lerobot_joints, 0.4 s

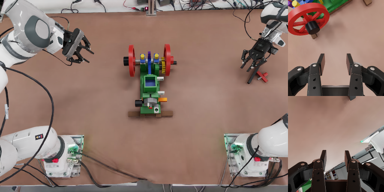R joints -3 33 -12 -102 21 86 40, 437 -549 115, -63 44 -64, -75 -56 36, 36. L joints 16 -21 -28 -139 -41 118 131, 423 320 300, -1 -42 -91, -86 47 -21, 43. Camera -47 30 1042, 33 2 -94, -1 -100 -3
{"right_j1.pos": -2.8, "right_j2.pos": 32.9, "right_j3.pos": -11.9, "right_j4.pos": -102.2, "right_j5.pos": 20.9, "right_j6.pos": 85.8, "right_j7.pos": 40.0, "right_grip.pos": 41, "left_j1.pos": 16.3, "left_j2.pos": -21.3, "left_j3.pos": -27.7, "left_j4.pos": -138.8, "left_j5.pos": -40.7, "left_j6.pos": 117.8, "left_j7.pos": 130.7, "left_grip.pos": 49}

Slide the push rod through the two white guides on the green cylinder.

{"right_j1.pos": -5.2, "right_j2.pos": 25.3, "right_j3.pos": -13.0, "right_j4.pos": -112.2, "right_j5.pos": 14.1, "right_j6.pos": 101.5, "right_j7.pos": 18.8, "right_grip.pos": 41, "left_j1.pos": 16.3, "left_j2.pos": -21.3, "left_j3.pos": -27.7, "left_j4.pos": -138.8, "left_j5.pos": -40.7, "left_j6.pos": 117.8, "left_j7.pos": 130.7, "left_grip.pos": 49}
